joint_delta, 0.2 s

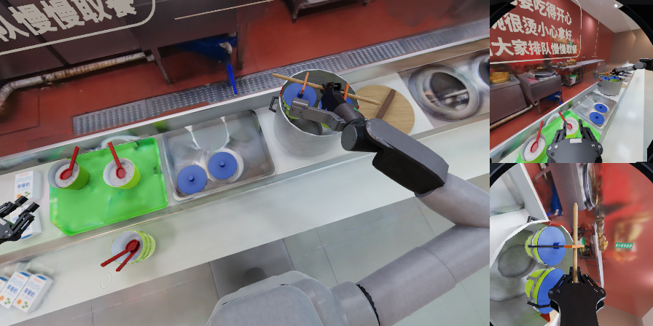R joints 131 78 -121 -116 21 56 23, 542 -372 253, 86 -22 -46, 39 -30 87, 9. L joints -119 100 99 -80 -68 23 -72, 427 452 316, 68 -69 -26, -71 -71 0, 30. Camera 187 4 845, 32 -11 -94, -31 -95 0

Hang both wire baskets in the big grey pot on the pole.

R478507495492511495468491 L500500500500500500500499
